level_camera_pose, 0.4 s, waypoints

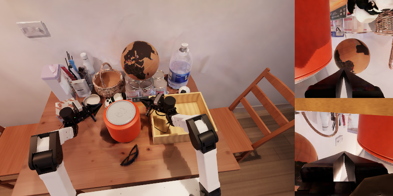R -52 698 567, -91 -2 42, -42 1 -91, 0. L -292 699 537, 76 2 65, -65 0 76, 0. Camera 870, -2 77 64, 100 2 0
R487675392409498542458501409000 L427675384576502565435500576000

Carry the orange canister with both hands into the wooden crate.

R479681388409499541459500409000 L436681383577503563436501577000
